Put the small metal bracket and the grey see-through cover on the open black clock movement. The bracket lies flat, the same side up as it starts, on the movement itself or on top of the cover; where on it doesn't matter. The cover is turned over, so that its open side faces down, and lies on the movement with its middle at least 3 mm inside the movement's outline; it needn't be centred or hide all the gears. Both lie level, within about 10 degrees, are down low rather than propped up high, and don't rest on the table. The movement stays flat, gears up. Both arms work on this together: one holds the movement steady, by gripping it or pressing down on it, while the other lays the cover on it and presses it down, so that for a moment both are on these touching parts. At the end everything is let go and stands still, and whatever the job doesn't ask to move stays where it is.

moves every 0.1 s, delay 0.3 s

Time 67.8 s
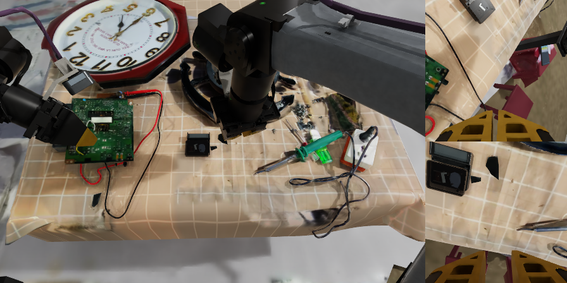C560 R511607315495600505596503528016 L445600308571570487552437443000

hold
hold
hold
hold
hold
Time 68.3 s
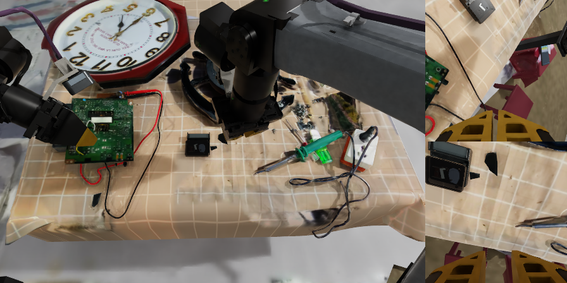C560 R511607315496600504596503529016 L445600308571570487552437443000

hold
hold
hold
hold
hold
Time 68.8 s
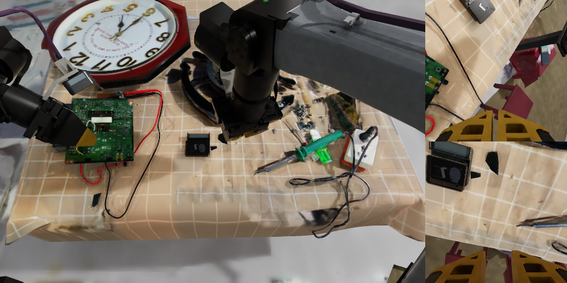C560 R511607314495600504596503529016 L445600308571570487552437443000

hold
hold
hold
hold
hold
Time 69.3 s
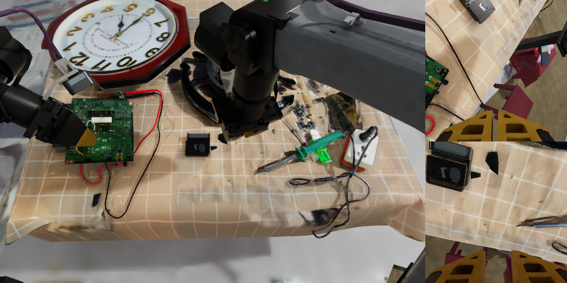C560 R511607314495600504596503529016 L445600308571570487552437443000

hold
hold
hold
hold
hold
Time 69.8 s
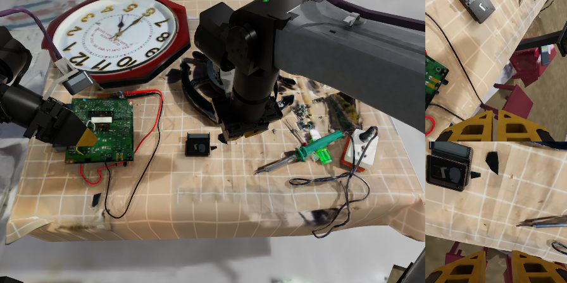C560 R511607314495600504596503529016 L445600308571570487552437443000

done
